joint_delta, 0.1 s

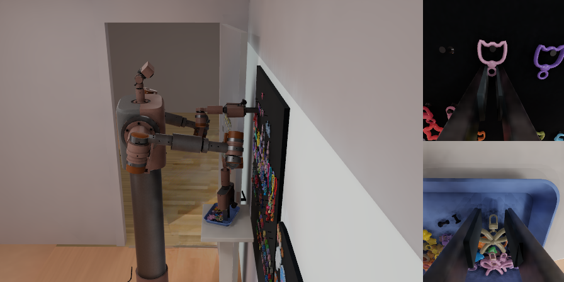R joints -10 90 -24 -77 83 66 109, 395 -115 1177, 3 -2 -100, -48 -88 1, 24. L joints 18 89 -17 -106 14 92 -70, 581 76 1671, 99 -14 0, -14 -99 1, 8. Camera 102 -1767 2194, 12 93 -34, 99 -13 0

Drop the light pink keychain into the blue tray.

R518495507485513510501501 L495501499498496504501492
